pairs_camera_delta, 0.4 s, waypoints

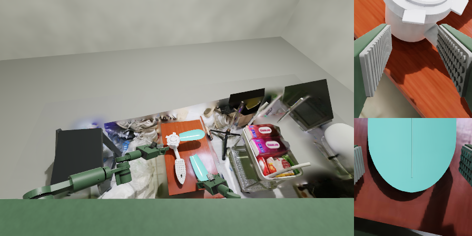R 171 375 957, -17 16 97, 93 -30 21, 78. L -81 191 1006, 52 0 86, 82 29 -49, 40. Base. Camera 1010, 0 -62 -79

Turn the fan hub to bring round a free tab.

R: position x=-6 y=-9 z=+13 rotation rx=-0.1 ry=+0.3 rz=+0.3 grip=+5 | L: position x=+0 y=+0 z=+0 grip=+2
